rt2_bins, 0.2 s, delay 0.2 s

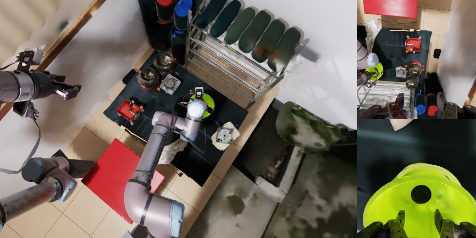R 856 -9 73, 38 12 -92, -30 95 0, 53. L 439 270 612, 45 12 -88, -26 97 0, 60. Camera 508 -178 1299, 15 16 -98, 72 -69 0

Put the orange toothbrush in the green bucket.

0 124 127 137 128 128 128 162 128 128 128 128 128 128 79
